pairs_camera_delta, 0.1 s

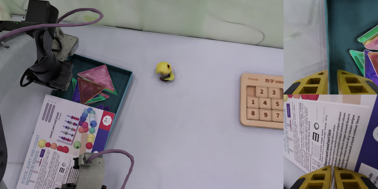R -153 208 770, -49 -10 87, 85 15 50, 2. L -200 -31 853, 3 28 96, 95 30 -12, 10. Camera 817, 0 -35 -94

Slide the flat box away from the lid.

R: position x=+6 y=+4 z=+4 rotation rx=-0.8 ry=+1.7 rz=-0.6 grip=+1 | L: position x=+6 y=-26 z=-2 rotation rx=+3.4 ry=+0.4 rz=-0.9 grip=-10
